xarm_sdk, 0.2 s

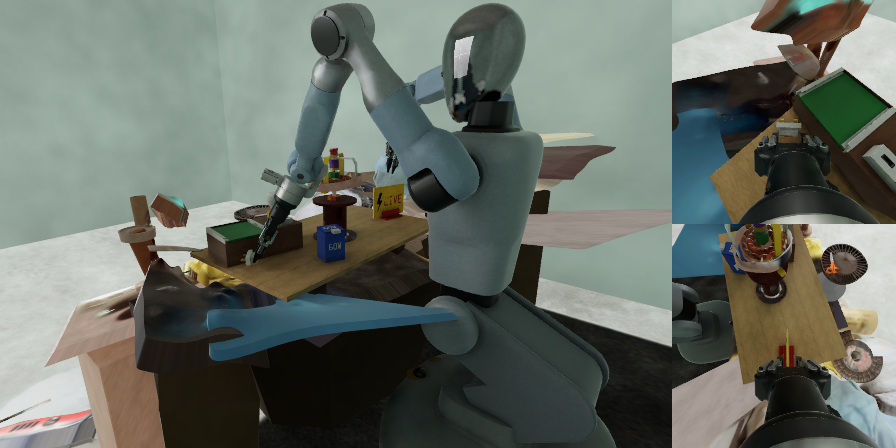R 504 -382 815, 7 25 -96, 97 -25 0, 25. L 495 311 658, 34 36 -87, 73 -69 0, 44. Camera -327 901 1052, 63 -72 -29, -75 -66 -1
right.set_servo_cartesian([504.4, -381.8, 815.3, 179.8, -15.3, 75.8])
right.set_gripper_position(206)
left.set_servo_cartesian([494.6, 311.0, 658.4, 179.9, -29.9, 46.6])
left.set_gripper_position(359)

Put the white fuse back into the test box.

right.set_servo_cartesian([504.3, -382.0, 815.3, 179.8, -15.3, 75.8])
right.set_gripper_position(203)
left.set_servo_cartesian([492.3, 305.9, 685.9, 176.4, -27.1, 51.7])
left.set_gripper_position(0)
